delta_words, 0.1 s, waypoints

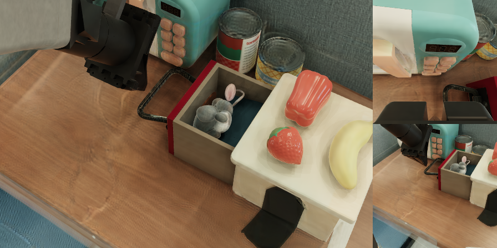R -65 552 439, 43 78 46, 82 -13 -55, 0. Camera 597, 0 83 56, 100 0 0

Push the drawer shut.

R right 18 near 10 tipaway 0
